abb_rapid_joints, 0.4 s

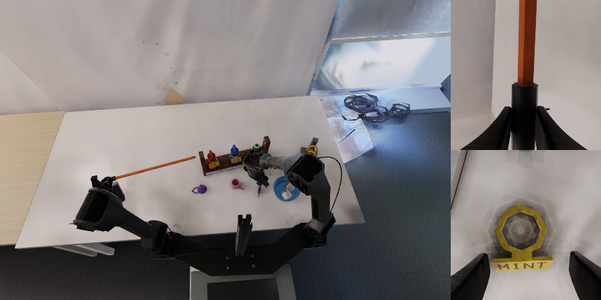R joints 44 113 -62 -15 47 111, 268 -113 20, 10 -18 -98, -84 -54 2, 69. L joints 75 103 -34 86 -60 56, 250 536 119, 90 8 -43, -43 -10 -90, 20. Camera -183 39 1031, 52 -1 -86, -6 -100 -3
T_ROB_R: MoveAbsJ [43.5,112.7,-61.5,-14.9,46.9,110.6], vmax, fine, tool0;
T_ROB_R: g_MoveTo 68.8;
T_ROB_L: MoveAbsJ [74.7,103.3,-33.9,85.9,-59.6,56.3], vmax, fine, tool0;
T_ROB_L: g_MoveTo 20.3;

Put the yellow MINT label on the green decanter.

T_ROB_R: MoveAbsJ [43.3,113.2,-61.5,-15.5,45.4,110.4], vmax, fine, tool0;
T_ROB_R: g_MoveTo 63.6;
T_ROB_L: g_MoveTo 0.0;
